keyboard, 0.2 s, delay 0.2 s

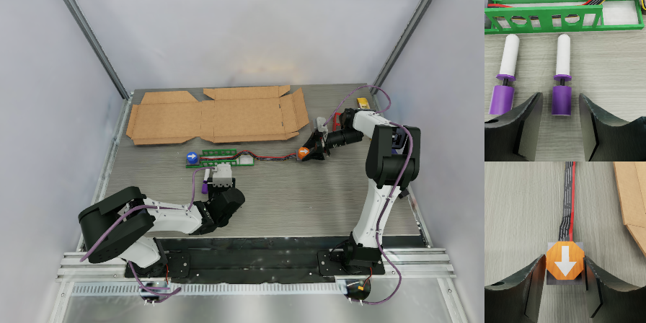R 223 794 497, -90 43 0, 0 2 100, 38. L -80 816 368, 0 44 90, 100 1 0, 41. Camera 853, -1 87 50, 100 2 0

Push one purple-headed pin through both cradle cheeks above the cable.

R> x38 L> f6 e1 x1
